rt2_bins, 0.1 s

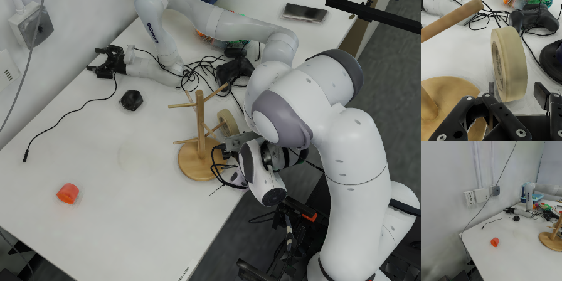R 453 -247 53, 67 -58 -47, -66 -75 -1, 59. Camera 100 451 1261, 29 -45 -84, -84 -54 0

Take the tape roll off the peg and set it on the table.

0 122 133 134 128 128 128 82
